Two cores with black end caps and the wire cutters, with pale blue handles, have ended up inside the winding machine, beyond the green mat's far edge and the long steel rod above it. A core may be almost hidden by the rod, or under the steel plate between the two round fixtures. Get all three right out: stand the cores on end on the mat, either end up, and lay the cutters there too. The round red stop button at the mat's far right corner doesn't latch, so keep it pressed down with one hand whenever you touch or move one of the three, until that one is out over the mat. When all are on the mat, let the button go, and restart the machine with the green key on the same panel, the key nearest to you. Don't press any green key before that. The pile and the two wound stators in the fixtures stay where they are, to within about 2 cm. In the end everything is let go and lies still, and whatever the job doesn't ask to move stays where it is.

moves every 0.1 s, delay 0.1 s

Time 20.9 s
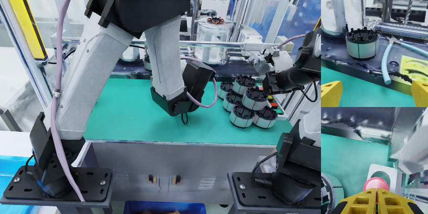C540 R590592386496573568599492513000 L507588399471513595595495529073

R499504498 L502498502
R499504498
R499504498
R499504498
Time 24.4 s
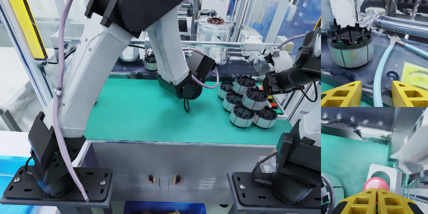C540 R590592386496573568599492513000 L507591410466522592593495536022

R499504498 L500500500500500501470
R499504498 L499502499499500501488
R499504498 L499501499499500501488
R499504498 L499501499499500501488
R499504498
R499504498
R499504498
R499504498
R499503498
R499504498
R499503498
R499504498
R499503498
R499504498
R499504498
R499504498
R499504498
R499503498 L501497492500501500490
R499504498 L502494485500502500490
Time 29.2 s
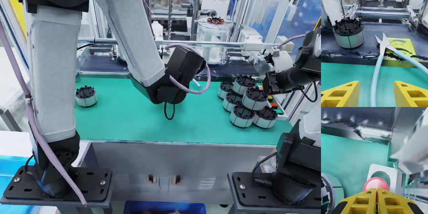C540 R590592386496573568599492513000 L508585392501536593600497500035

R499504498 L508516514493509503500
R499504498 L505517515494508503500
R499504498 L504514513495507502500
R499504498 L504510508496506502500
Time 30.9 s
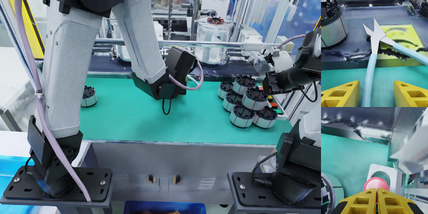C540 R590592386496573568599492513000 L510594400509544589600499491035

R499504498
R499504498
R499503498
R499503498
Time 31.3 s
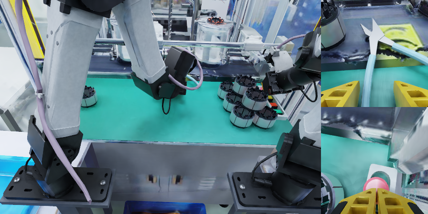C540 R590592386496573568599492513000 L510594400509544589599500489035

R499503498
R499504498
R499504498 L497502500499499501500
R499504498 L495504500499499502500
R499504498 L492505500498499503500
R499504498 L491507499498499504500
R499504498 L493506498498500504500
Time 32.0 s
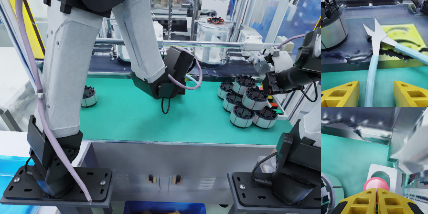C540 R590592386496573568599492513000 L509594401508545589600501490035

R499504498 L495505497498500503500
R499504498 L496505496498500503500
R499504498 L497505496
R499503498 L497505496
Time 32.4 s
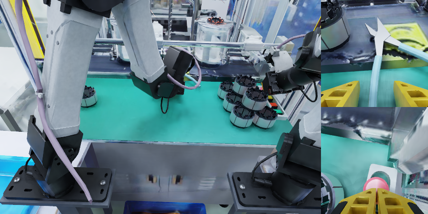C540 R590592386496573568599492513000 L509595401508545589599502490035

R499503498 L497504497
R499504498 L497503497
R499503498 L498503497
R499504498 L498502498
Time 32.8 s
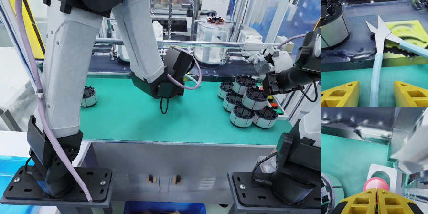C540 R590592386496573568599492513000 L508595400507546589599503490035

R499503498 L498502498
R499504498 L498502498
R499504498 L498502498
R499504498 L498502498
R499504498 L498502498
R499504498 L499501498
R499504498
R499504498
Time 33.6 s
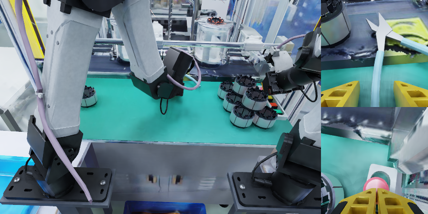C540 R590592386496573568599492513000 L508596400507546588599504490035

R499504498
R499503498
R499504498 L500499500500500499465
R499504498 L500499500500500499465
R499504498 L500499500500500499485
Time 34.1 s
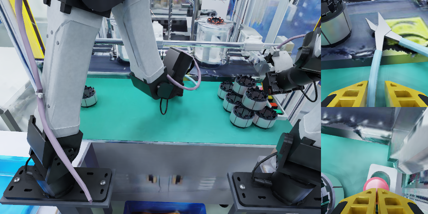C540 R590592386496573568599492513000 L508596400507546588599504490016

R499504498 L500499500500500499485
R499503498 L500499500500500499486
R499503498
R499504498
R499504498
R499504498
R499503498
R499504498
R499504498
R499504498
R499504498
R499504498
R499504498
R499503498
R499504498
R499504498 L501493492
R499504498 L502486484
R499504498 L506482474498502500490
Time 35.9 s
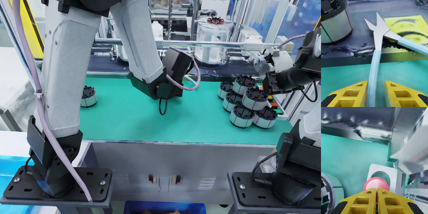C540 R590592386496573568599492513000 L506596396506550587599506490016

R499504498 L512479469499505498490
R499504498 L512480470499508497490
R499504498 L509485472497510497490
R499504498 L509493475495512498490
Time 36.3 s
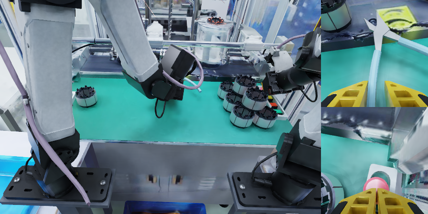C540 R590592386496573568599492513000 L507592387512553584598505483016

R499504498 L512495477494514498490
R499504498 L518497479494515498490
R499504498 L521497481494516498490
R499504498 L524499483494517499490
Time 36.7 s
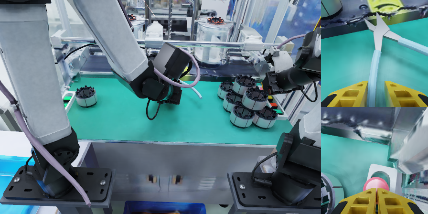C540 R590592386496573568599492513000 L509592379523560576595502470016

R499503498 L523501484495516499490
R499504498 L521501487496514499490
R499504498 L517502490498510499490
R499503498 L513503493499508500490
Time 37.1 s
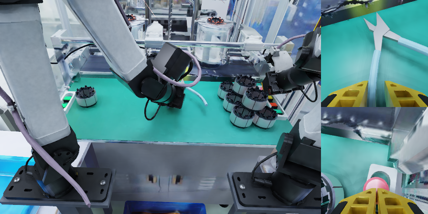C540 R590592386496573568599492513000 L512594375531565570592499460016

R499504498 L511504494500506500490
R499504498 L510505495500506500490
R499504498 L509508495500505500490
R499504498 L509510495500505501490
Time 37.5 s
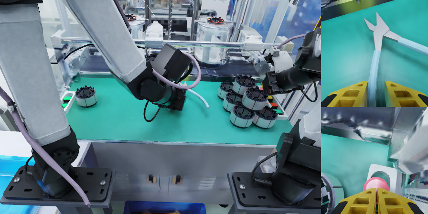C540 R590592386496573568599492513000 L513595374534564569590497457016

R499503498 L508510496499505502490
R499503498 L507508497500504502490
R499503498 L507505498500503501490
R499504498 L506504498500503502490
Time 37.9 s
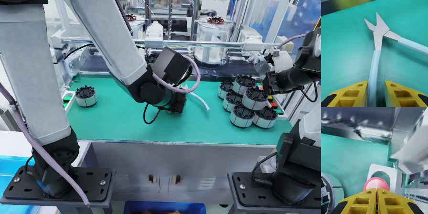C540 R590592386496573568599492513000 L514596373535565568590497456016

R499504498 L506504498500503502490
R499504498 L506504498500503501490
R499503498 L505503499
R499503498 L504500501
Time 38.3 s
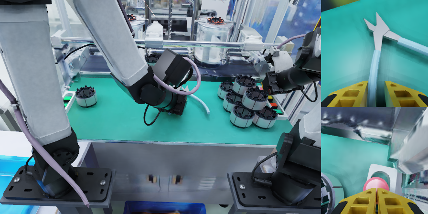C540 R590592386496573568599492513000 L514597373535566567589498455016

R499504498 L503498501
R499504498 L503498502
R499504498 L503498502
R499504498 L502498502
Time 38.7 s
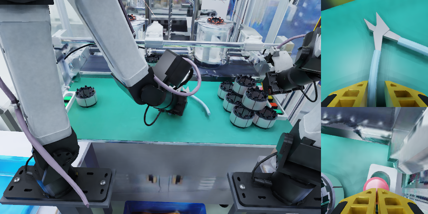C540 R590592386496573568599492513000 L514597373536565567589498454016

R499503498 L502498502
R499503498 L502498502
R499503498 L502498501
R499504498 L502498501
R499504498 L502498501
R499503498 L502498501
R499504498 L501498501
R499504498
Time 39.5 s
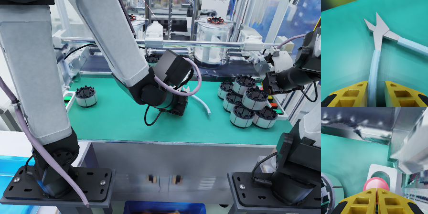C540 R590592386496573568599492513000 L515597373536565567589498454016

R499503498
R499503498
R499503498 L500499501501499500540
R499504498 L500499501500500500540
R499504498 L499500500500499500540
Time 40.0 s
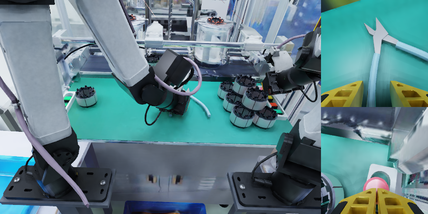C540 R590592386496573568599492513000 L515597373537565567588498453053

R499504498 L498501500500499501518
R499504498 L498501500500499501509
R499504498 L498501500
R499504498 L498501500
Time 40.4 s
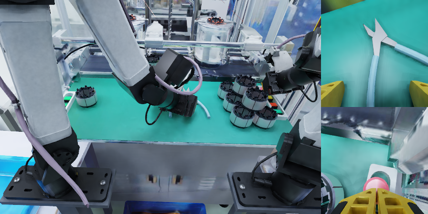C540 R590592386496573568599492513000 L516597373537565567588498453070

R499504498 L498501500
R499504498 L498501500
R499504498
R499504498
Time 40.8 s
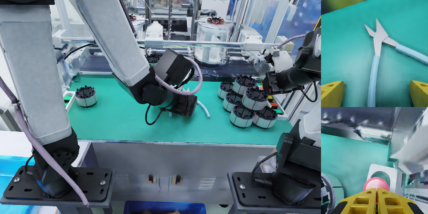C540 R590592386496573568599492513000 L515597373536565567589499454070

R499504498 L497497503502499500500
R499504498 L494494508504497499500
R499504498 L489488516508494499500
R499503498 L484484521511492498500
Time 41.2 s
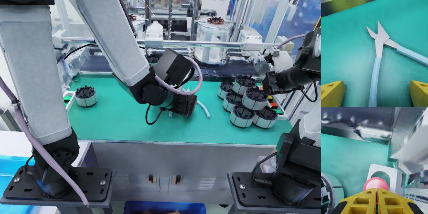C540 R590592386496573568599492513000 L515594376536560571590498456070

R499503498 L476484527514489499500
R499504498 L471487530514487501500
R499504498 L465497529514486503500
R499504498 L462505529513485504500
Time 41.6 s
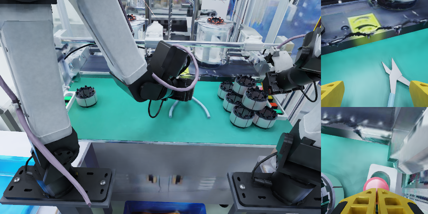C540 R590592386496573568599492513000 L511585387530541586595497468070

R499504498 L460511529513485505500
R499504498 L461514527512485505500
R499504498 L469516516507489507500
R499503498 L473516513505491506500
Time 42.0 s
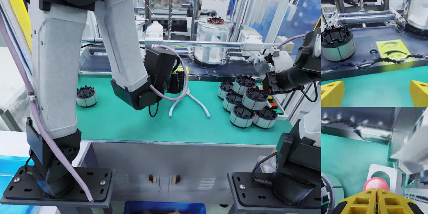C540 R590592386496573568599492513000 L504587396518529594598500481070

R499504498 L478509514506492504500
R499504498 L478510516506492503500
R499503498 L482508515506493503500
R499504498 L487504511504495503500
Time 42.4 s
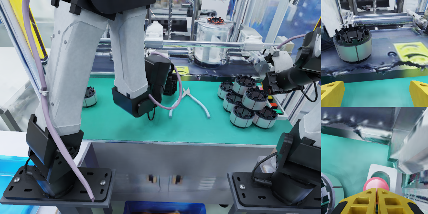C540 R590592386496573568599492513000 L499589401511521597599501489070

R499503498 L488505509503496503500
R499504498 L489502509503496502500
R499503498 L489504509503496501500
R499503498 L488504509503496501500
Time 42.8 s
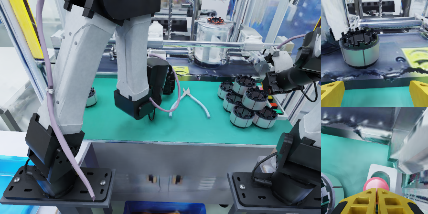C540 R590592386496573568599492513000 L498589403507517598600501492070

R499503498 L488505509504496501500
R499503498 L489505508503496502500
R499504498 L491505505501497503500
R499504498 L492503503
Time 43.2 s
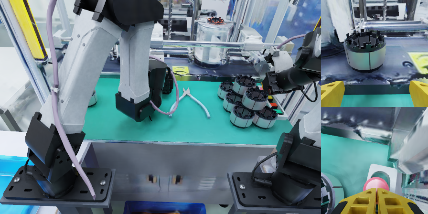C540 R590592386496573568599492513000 L497590405505514599600500495070

R499504498 L493501503
R499504498 L493502503
R499504498 L494502502
R499504498 L494502502
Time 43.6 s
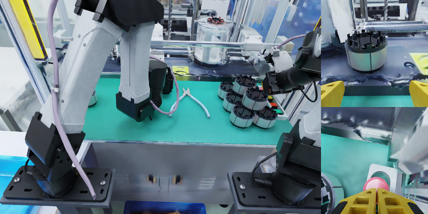C540 R590592386496573568599492513000 L496590406504513599600501496070

R499503498 L495502501
R499504498 L497501500
R499504498
R499503498
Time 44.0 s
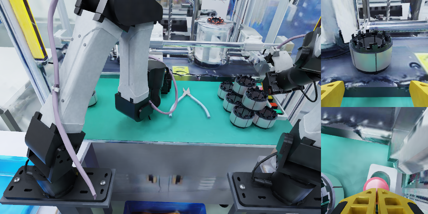C540 R590592386496573568599492513000 L495590406503513599600502497070

R499504498
R499504498
R499504498
R499504498
R499504498
R499504498
R499504498 L498501504500501499500
R499503498 L496501509
R499504498 L496501512501501499500
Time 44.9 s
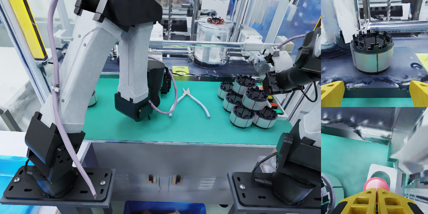C540 R590592386496573568599492513000 L493591407502513599600502497070

R499504498 L499499513
R499504498 L503496514503502499500
R499504498 L503495516503502499500
R499504498 L504495515503502500500
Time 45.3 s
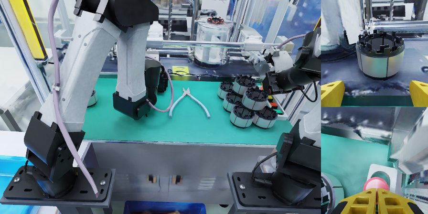C540 R590592386496573568599492513000 L492591411502512599600501497070

R499504498 L504495514503502500500
R499503498 L504496510
R499504498 L504497510
R499503498 L504497510502501500500
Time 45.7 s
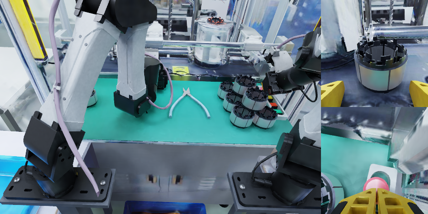C540 R590592386496573568599492513000 L492590414503510599600501497070

R499504498 L504497509
R499503498 L504498508
R499504498 L503498509502501500500
R499504498 L503498509
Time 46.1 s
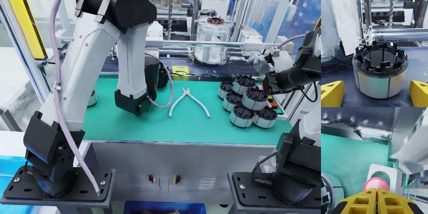C540 R590592386496573568599492513000 L492590415503508600600501497070

R499504498 L503499510
R499504498 L503499510
R499504498 L503499510
R499504498 L503499510
